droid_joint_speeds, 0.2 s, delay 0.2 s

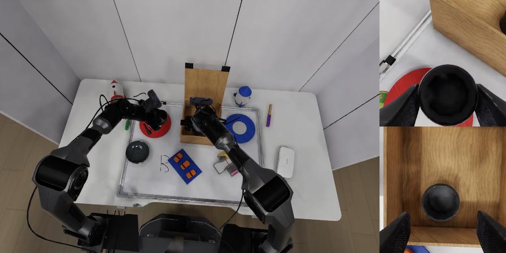R joints 41 118 -104 -12 65 41, 395 -39 137, 32 4 -95, 3 -100 -3, 64. L joints -11 109 -77 -37 40 65, 432 124 112, 34 -47 -81, -80 -60 1, 52. Camera 63 -20 876, 40 2 -92, 9 -100 1

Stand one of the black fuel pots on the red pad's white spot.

[0.01, 0.00, -0.01, 0.00, 0.01, -0.01, 0.37, 0.02, 0.16, 0.12, -0.22, -0.14, 0.29, 0.59]
